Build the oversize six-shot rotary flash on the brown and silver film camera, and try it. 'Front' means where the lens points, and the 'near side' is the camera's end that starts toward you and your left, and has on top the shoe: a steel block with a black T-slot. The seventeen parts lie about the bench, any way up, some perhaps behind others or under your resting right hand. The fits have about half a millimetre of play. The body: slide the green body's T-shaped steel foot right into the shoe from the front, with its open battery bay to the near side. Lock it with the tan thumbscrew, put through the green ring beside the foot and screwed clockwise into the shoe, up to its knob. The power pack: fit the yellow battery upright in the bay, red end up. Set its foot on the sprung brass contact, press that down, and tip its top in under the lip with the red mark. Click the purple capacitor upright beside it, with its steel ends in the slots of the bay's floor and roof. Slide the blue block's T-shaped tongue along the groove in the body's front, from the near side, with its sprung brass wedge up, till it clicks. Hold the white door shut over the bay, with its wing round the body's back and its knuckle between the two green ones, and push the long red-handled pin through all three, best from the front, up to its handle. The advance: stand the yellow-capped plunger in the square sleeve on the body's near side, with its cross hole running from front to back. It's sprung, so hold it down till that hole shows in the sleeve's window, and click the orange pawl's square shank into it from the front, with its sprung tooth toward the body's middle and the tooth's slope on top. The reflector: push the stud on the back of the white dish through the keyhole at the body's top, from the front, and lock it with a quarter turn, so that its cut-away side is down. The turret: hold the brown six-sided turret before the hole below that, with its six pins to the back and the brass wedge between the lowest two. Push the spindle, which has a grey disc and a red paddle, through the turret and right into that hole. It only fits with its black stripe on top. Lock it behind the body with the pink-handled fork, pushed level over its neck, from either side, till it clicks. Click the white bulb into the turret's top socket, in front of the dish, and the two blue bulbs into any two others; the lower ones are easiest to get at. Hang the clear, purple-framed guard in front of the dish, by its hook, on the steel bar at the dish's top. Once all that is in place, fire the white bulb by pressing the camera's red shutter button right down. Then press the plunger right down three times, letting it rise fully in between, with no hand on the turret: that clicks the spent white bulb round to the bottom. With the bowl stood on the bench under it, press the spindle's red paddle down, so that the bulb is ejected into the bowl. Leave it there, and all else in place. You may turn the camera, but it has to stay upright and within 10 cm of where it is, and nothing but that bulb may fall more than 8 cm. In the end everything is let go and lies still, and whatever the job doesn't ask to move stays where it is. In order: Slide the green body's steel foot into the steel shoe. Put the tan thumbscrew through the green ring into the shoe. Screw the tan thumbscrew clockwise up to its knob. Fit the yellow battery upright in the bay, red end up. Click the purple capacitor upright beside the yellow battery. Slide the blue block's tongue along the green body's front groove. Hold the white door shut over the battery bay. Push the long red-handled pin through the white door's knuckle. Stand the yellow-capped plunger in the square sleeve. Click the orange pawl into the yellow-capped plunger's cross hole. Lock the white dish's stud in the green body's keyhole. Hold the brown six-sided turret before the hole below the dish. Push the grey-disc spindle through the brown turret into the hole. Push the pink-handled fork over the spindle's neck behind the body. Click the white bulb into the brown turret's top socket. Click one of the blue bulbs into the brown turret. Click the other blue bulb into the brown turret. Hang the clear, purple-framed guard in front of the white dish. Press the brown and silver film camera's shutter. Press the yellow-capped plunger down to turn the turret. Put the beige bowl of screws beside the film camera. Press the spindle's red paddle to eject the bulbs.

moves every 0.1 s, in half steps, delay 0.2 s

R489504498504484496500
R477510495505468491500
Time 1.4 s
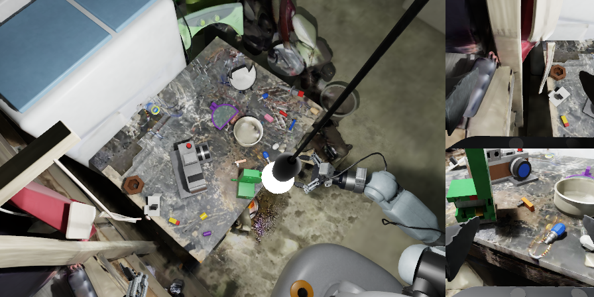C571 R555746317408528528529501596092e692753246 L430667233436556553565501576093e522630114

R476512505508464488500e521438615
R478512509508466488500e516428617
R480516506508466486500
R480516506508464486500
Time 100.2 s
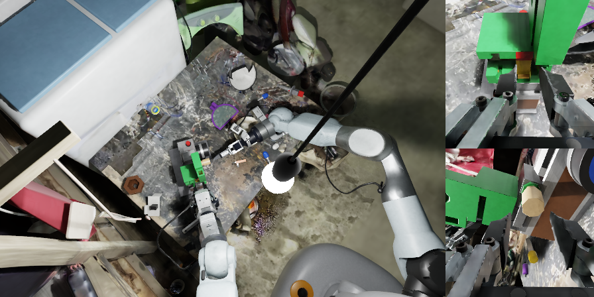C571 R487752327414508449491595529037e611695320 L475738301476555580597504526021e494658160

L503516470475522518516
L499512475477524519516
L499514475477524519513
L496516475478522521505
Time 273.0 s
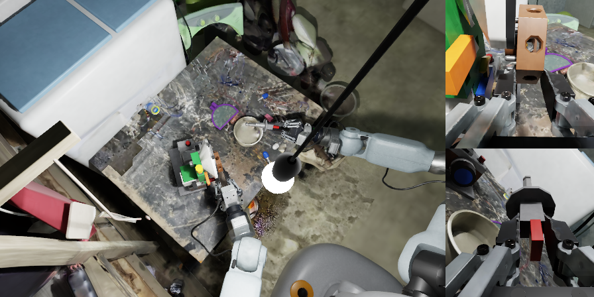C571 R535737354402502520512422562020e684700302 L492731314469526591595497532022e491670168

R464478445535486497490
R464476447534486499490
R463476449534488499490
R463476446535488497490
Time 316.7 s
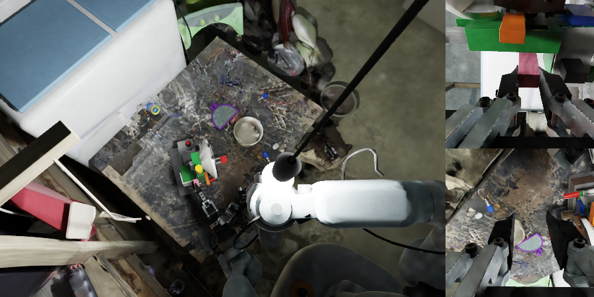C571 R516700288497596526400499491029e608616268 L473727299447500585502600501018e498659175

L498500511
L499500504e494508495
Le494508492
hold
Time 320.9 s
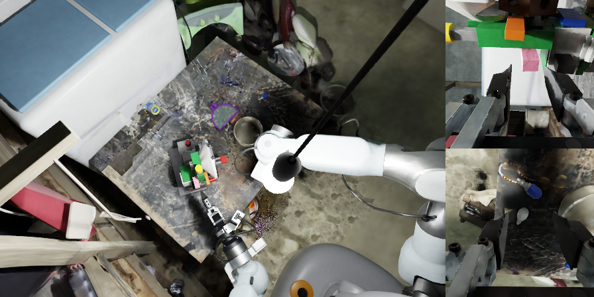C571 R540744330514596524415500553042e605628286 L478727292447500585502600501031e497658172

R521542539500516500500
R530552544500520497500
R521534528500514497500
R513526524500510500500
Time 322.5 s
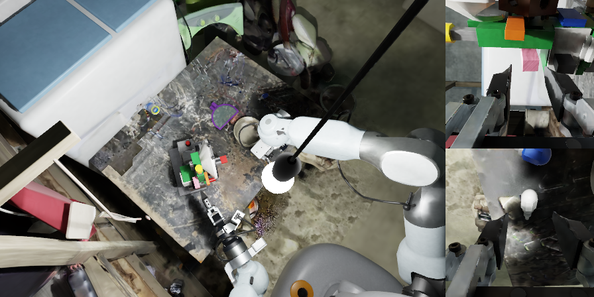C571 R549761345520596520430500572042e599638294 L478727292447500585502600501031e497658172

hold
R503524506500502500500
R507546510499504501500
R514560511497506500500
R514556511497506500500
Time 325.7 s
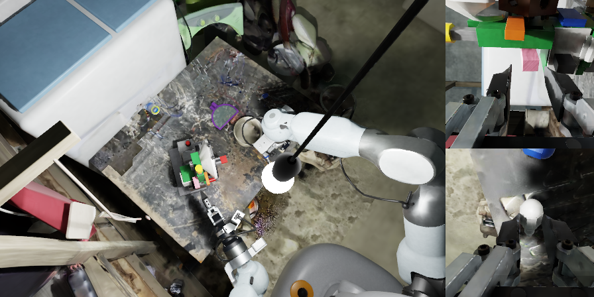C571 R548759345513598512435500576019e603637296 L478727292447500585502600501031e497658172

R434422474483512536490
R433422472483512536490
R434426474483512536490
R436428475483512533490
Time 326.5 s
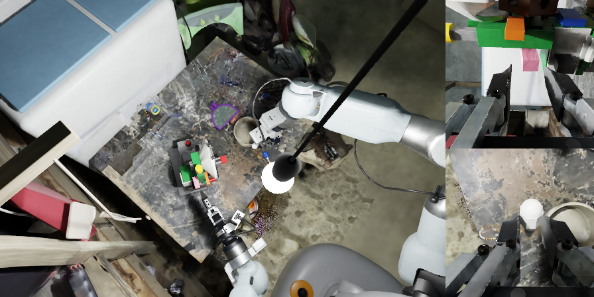C571 R520729332462591486451493587019e625637300 L478727292447500585502600501031e497658172

R438448469483510533490
R440450468483510533490
R439452465481510535490
R439454465480510533490
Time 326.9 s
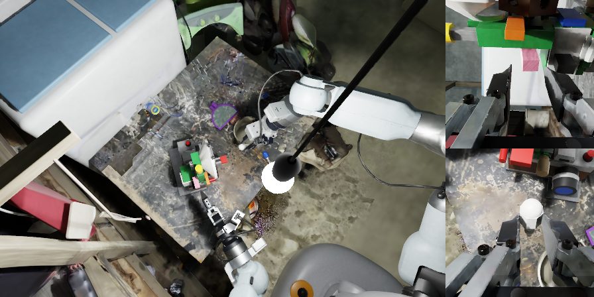C571 R509720327443580480459494591019e632641304 L478727292447500585502600501031e497658172

R439464465481510532490
R441472467483508530490
R467486477488504519490
R471490481491504513490
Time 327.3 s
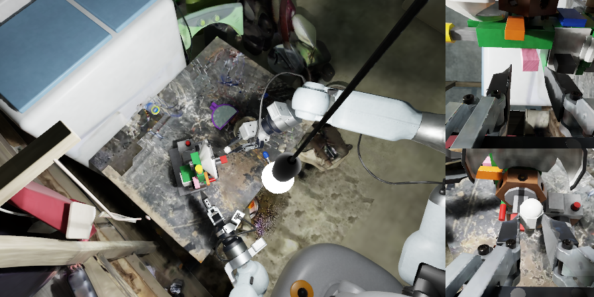C571 R496712320424560475467498594019e636647308 L478727292447500585502600501031e497658172

R464484483492504514490
R467488480493502513490
R471496487496502507490
R476500491
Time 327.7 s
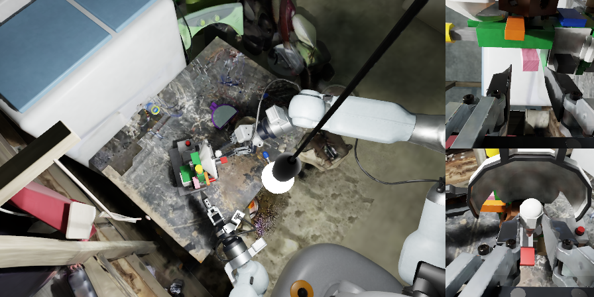C571 R489709317418551474470499595019e635650309 L478727292447500585502600501031e497658172

R477498492
R480494498
R482496499
R483498501
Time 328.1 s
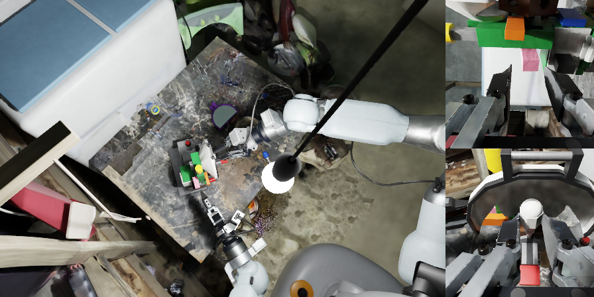C571 R486710315418551474470500595019e632650310 L478727292447500585502600501031e497658172

R484496499499502501490
R484496499
R489496500
R494498503
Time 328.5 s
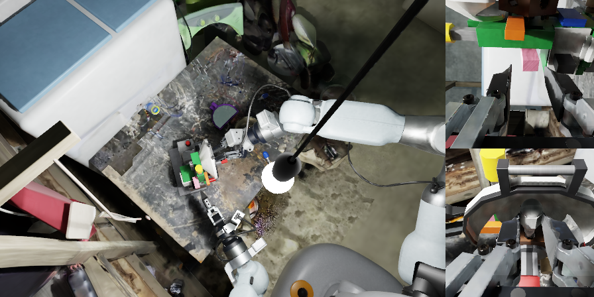C571 R483710314418550474470500595019e630649309 L478727292447500585502600501031e497658172

R497496503
R497498503
R497498503
R499496501
R497496503
R497496503
R497496503
R499496501
R499496501
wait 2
R503500503500500506490
R509502505499502510490
R509506503
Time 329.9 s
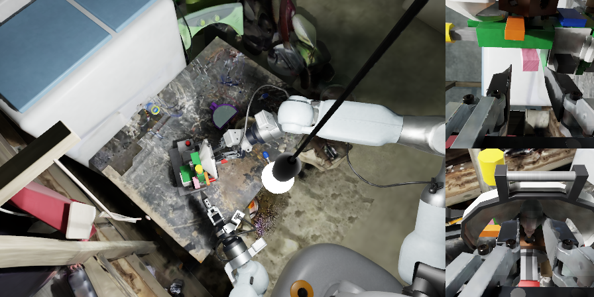C571 R482709315417549474470499595019e630650310 L478727292447500585502600501031e497658172

R506508497
hold
hold
hold
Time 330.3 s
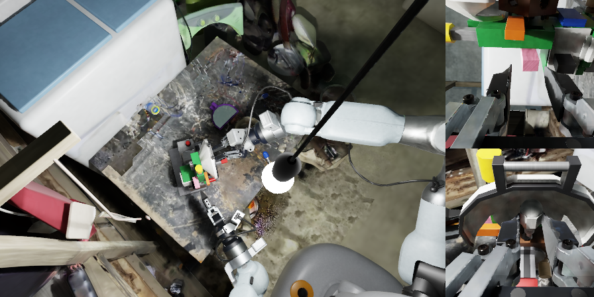C571 R484710315415546475471500596019e632651310 L478727292447500585502600501031e497658172

hold
R501504499
R501510499
R501512499
R501516501
R501512501
R501508501
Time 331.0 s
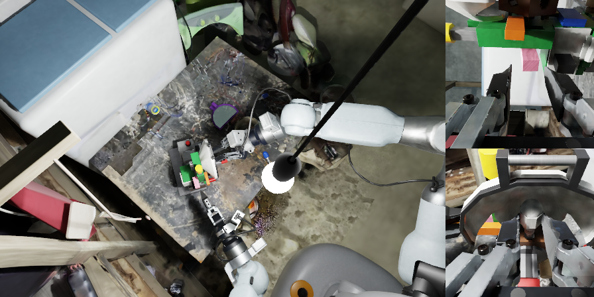C571 R483711315415546475471499596019e632652311 L478727292447500585502600501031e497658172

hold
hold
R501510501
R500516500
R500520500
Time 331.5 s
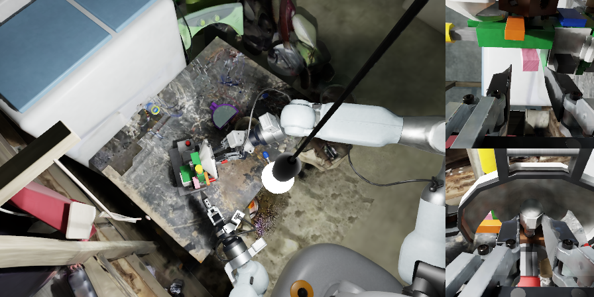C571 R484712315415546475471499596019e632652311 L478727292447500585502600501031e497658172

R500518500
R500516500
R501520501
R501514499
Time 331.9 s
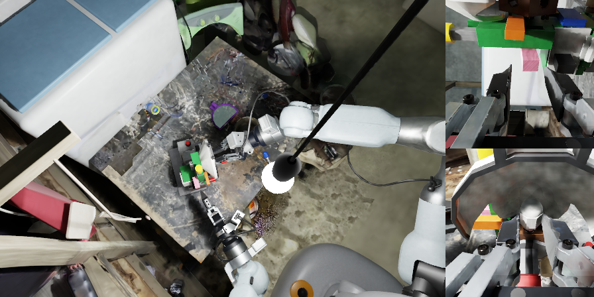C571 R483715315415546475471499596019e631653311 L478727292447500585502600501031e497658172

R503508500
R503508500
R501508499
R501508499
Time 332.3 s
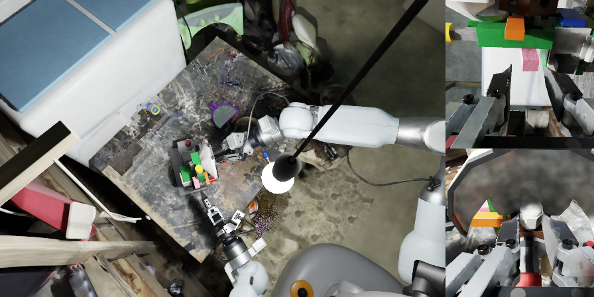C571 R483716315415546475471499596020e631653312 L478727292447500585502600501031e497658172

R503508500
R503508500
R501508499
R501508499
R503508500
R503508500
R501508499
R501508499
R503508500
R501506501
R500504500
R500504500500500497515
R500504500500500497515
R501504501501500499513
R501502501500500500505
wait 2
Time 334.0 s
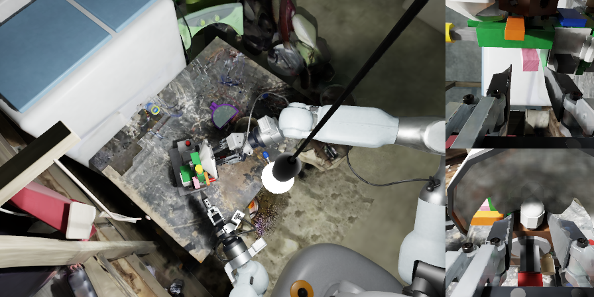C571 R483716315415547475471499596033e632653311 L478727292447500585502600501031e497658172

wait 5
R523486508
R544472514
R552476518510494495500
R549488513520486491500
R541498514524482489510
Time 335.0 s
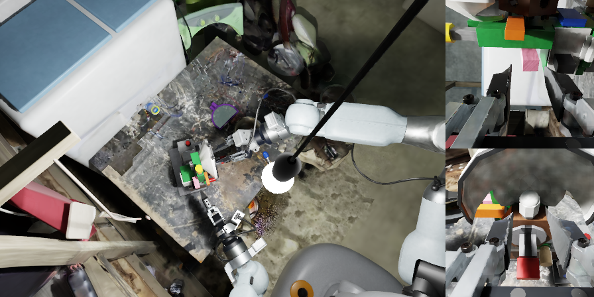C571 R492714317418550473467496594033e636652311 L478727292447500585502600501031e497658172

R535502519527480489510
R530508517528478488507
R529508516529478489500
R529510516529480489500
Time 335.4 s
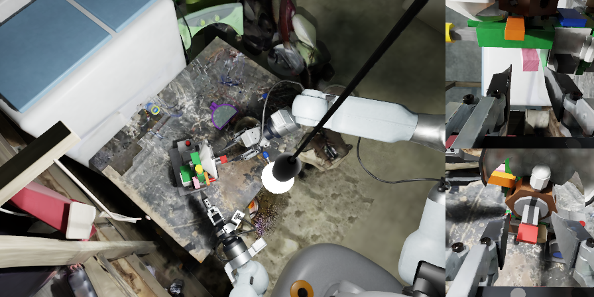C571 R499716319426560471453485587041e637649309 L478727292447500585502600501031e497658172

R529514513528480488500
R529516513528478488500
R527516515528478488500
R527518515528480488500
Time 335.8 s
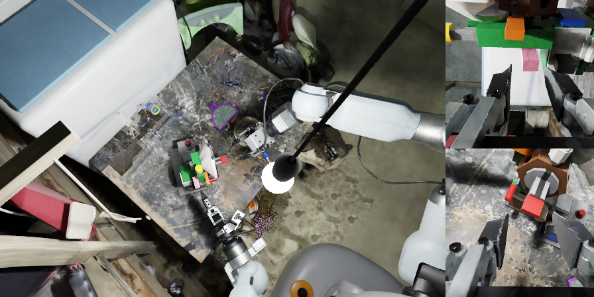C571 R505720321436572473438473574041e635645306 L478727292447500585502600501031e497658172

R529518513528478488500
R530520512528478488500
R530522512528478488500
R529524508527478489500
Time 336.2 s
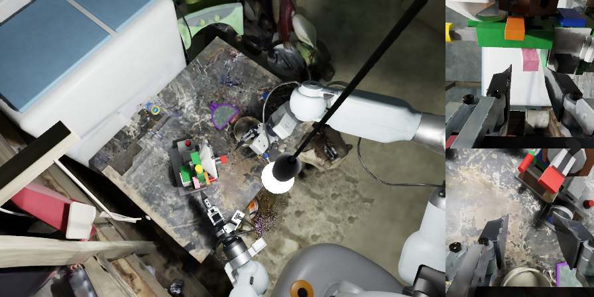C571 R511724324447582480425466557041e632641304 L478727292447500585502600501031e497658172

R530528506528478488500
R531530507528478488500
R530528506526478486500
R530530506526478486500
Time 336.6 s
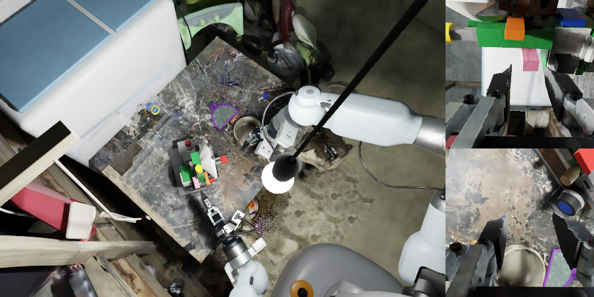C571 R518730326457590489414463536041e630637301 L478727292447500585502600501031e497658172

R529530508528476488500
R530534506526476486500
R531536505526478486500
R531536505528478488500
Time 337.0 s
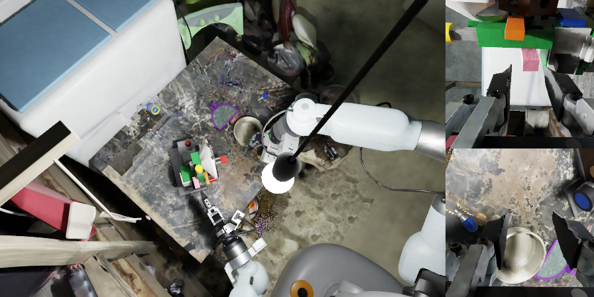C571 R524737328467594501407467515041e628634298 L478727292447500585502600501031e497658172

R531536505526476486500
R531538505526478486500
R531540505525478488500
R534542505526478486500
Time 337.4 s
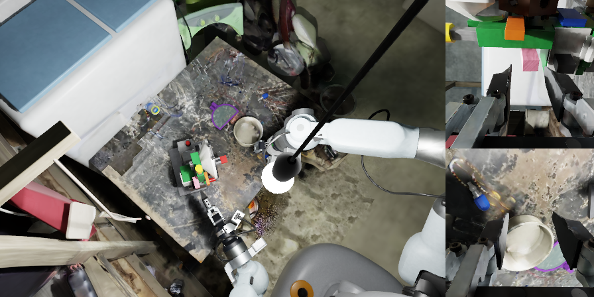C571 R530745330474595516403475493041e626631295 L478727292447500585502600501031e497658172

R533542506526478486500
R530542503525478488500
R528540502521482489500
R524532498517486491500
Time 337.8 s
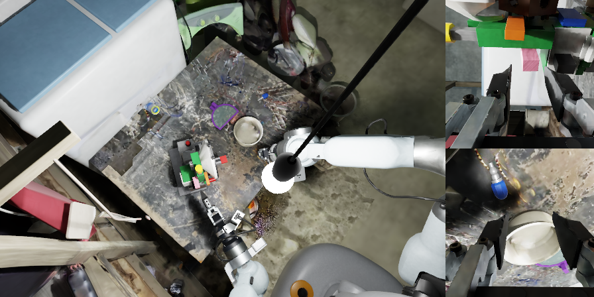C571 R536752333478593530404486474041e623629292 L478727292447500585502600501031e497658172

R517524499512490493500
R513520501510492493500
R511518502510492495500
R509514503508492497500
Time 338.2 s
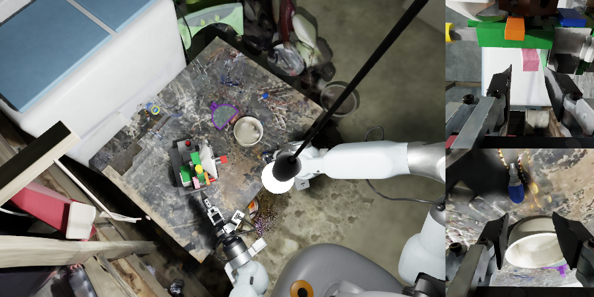C571 R539758333481591538406495466041e620628291 L478727292447500585502600501031e497658172

R511516500506494497500
R507514501506496497500e481494491
R509514503507494496500e480494489
R506508503506496497500
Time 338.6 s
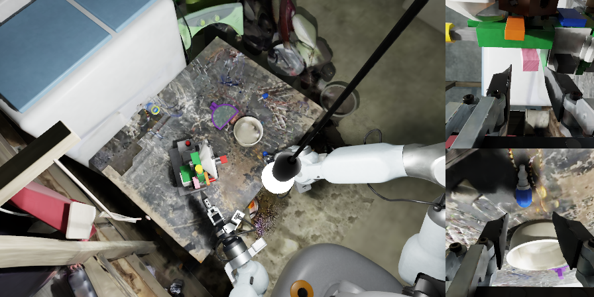C571 R541761333481589541408498461041e617628290 L478727292447500585502600501031e497658172

R503504500
hold
hold
hold
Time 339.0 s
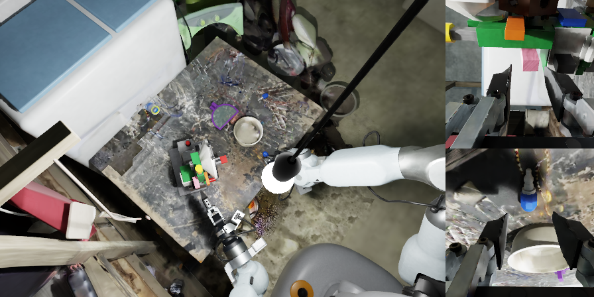C571 R541762334481588543409500459041e614629291 L478727292447500585502600501031e497658172

R495518509501496501500
R492538517499494501500
R494550524497496500500
R491548527500496500500
R494528519
R498514511
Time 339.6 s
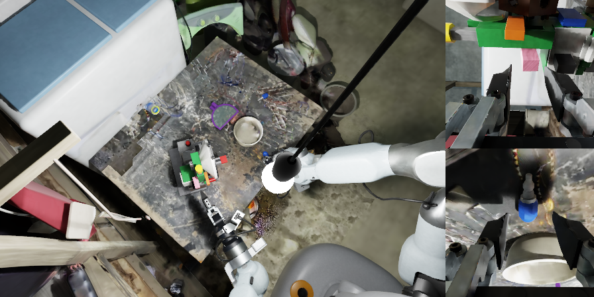C571 R540770337479589541410500456041e612632293 L478727292447500585502600501031e497658172

R495506509
R496504507
R496500504
R496498504500500503460
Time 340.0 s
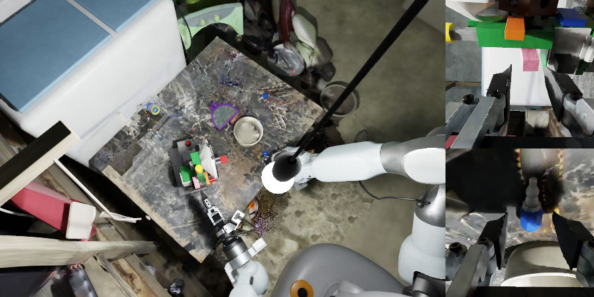C571 R540773338480589541410500456041e610634295 L478727292447500585502600501031e497658172

R497498503499500501460
R499498504500500500468
R499498504500500500482
R499498504501500501482
